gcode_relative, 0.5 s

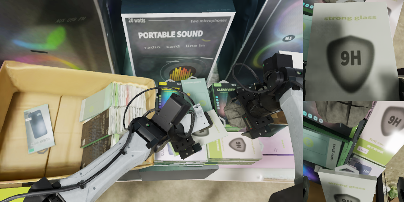R 300 -258 919, 12 19 -97, -93 -32 -18, 98. L 272 -114 884, 20 -62 -76, -95 -31 0, 96. Camera 48 23 1537, 47 -3 -88, -5 -100 0

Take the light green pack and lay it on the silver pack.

T1 G91 G1 X-3.8 Y-16.6 Z14.0 A-5.5 B-3.0 C8.2 S98.2
T2 G91 G1 X0.2 Y55.9 Z20.5 A0.3 B0.5 C10.0 S84.0
